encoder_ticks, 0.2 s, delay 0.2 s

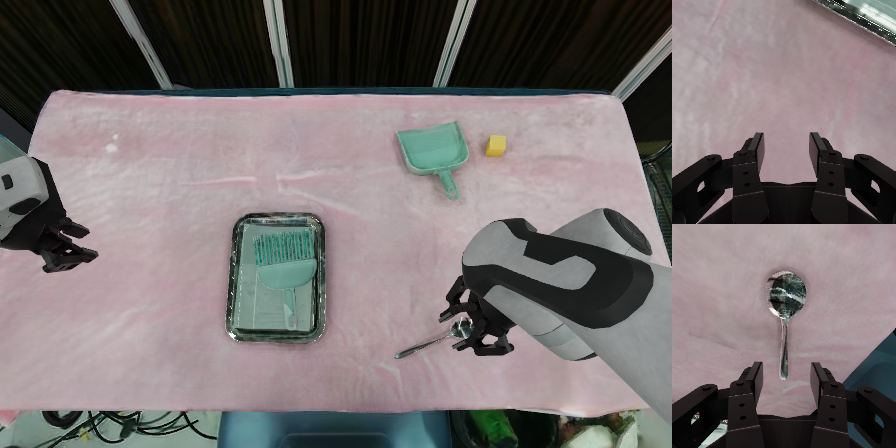R joints -10 2 9 -156 35 138 -11, 334 -198 78, -20 40 -89, -91 -41 2, 40. L joints 17 -2 9 -143 -20 140 54, 440 421 173, 12 -18 -98, -85 -53 -1, 39. Camera 204 -6 833, 39 2 -92, 3 -100 -1
1931,2066,2147,276,2449,3617,1921,40,2237,2026,2148,426,1824,3646,2661,39

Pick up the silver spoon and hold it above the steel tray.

1929,2115,2151,280,2507,3650,1854,40,2237,2025,2148,426,1824,3646,2661,39
